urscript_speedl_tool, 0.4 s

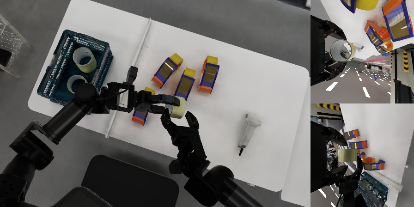R 94 1073 173, -16 62 77, -93 -35 9, 79. L 91 1093 193, 93 35 -10, 36 -92 16, 85. Camera 1293, 1 98 19, 100 -1 0

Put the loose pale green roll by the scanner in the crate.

speedl(in_tool([-0.001, 0.000, -0.157, 0.00, 0.00, 0.00]), a=5) # right
rq_move(51) # right
speedl(in_tool([-0.001, -0.002, 0.001, 0.00, 0.00, 0.00]), a=5) # left
rq_move(144) # left
